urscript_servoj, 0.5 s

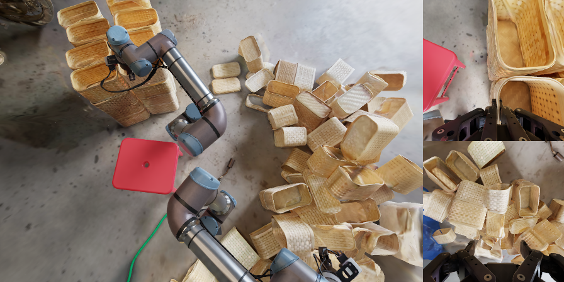R joints 45 -110 88 -89 -71 -41, 441 -463 703, 48 -2 -88, 0 100 -2, 87. L joints 214 -121 103 -82 -83 115, -303 481 596, -19 7 -98, -17 98 11, 5. Camera 44 -158 1531, 3 25 -97, 99 -11 0
servoj([0.7853, -1.9116, 1.5272, -1.5535, -1.2432, -0.7227]) # right
rq_move(2) # right
servoj([3.7385, -2.1136, 1.7977, -1.4284, -1.4498, 2.0094]) # left
rq_move(240) # left

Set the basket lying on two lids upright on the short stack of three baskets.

servoj([3.7455, -2.1111, 1.8138, -1.4466, -1.4506, 2.0162]) # left
rq_move(255) # left
